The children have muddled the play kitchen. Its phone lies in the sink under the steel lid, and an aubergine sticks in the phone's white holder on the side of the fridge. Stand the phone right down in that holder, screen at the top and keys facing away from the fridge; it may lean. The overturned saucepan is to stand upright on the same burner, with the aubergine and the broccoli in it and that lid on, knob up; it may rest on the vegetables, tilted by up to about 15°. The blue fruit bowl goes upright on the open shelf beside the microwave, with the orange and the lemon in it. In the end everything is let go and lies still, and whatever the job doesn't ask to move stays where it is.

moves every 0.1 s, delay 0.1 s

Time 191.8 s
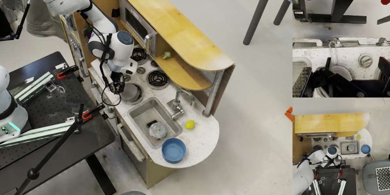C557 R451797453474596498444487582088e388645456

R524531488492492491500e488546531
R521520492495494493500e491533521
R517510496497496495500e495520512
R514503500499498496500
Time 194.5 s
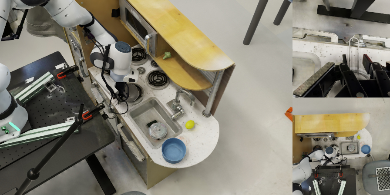C557 R457818448485598485434501575036e387668468

R500511501
R500506502
R499503502
R498502502
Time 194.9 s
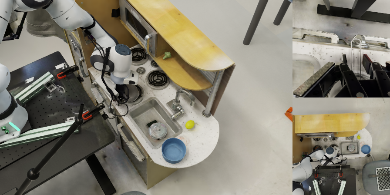C557 R457821448485598485434501575035e388671468

R497503502
R497502502501501501464
R497502501501501501464
R498502501501501501467
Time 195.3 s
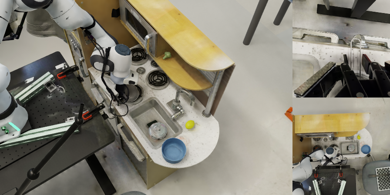C557 R457821448485598486434501575028e387671468

R498503501501501501477
R502496498499493502480
R506489495498486503480
R510487492496479505480
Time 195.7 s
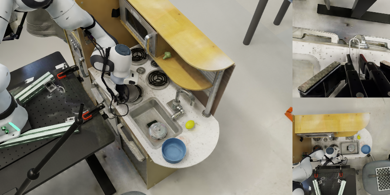C557 R457821448485598485432501573020e388671468

R514486491495476505490
R516488491495474505490
R516490491495474505490
R516493491495473504490
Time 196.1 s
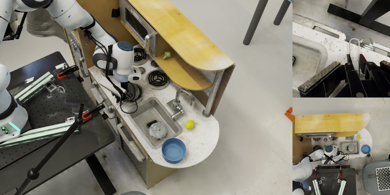C557 R461818446487597478416501555020e388670468

R518495491495473503490
R520497491496472502490
R522498492496472501490
R524498493497472500490
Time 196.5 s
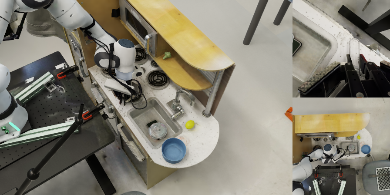C557 R466817444491596472405500530020e388671468

R524499495497472500490
R524500497498472500490
R523501499498472501490
R522501501499473501490
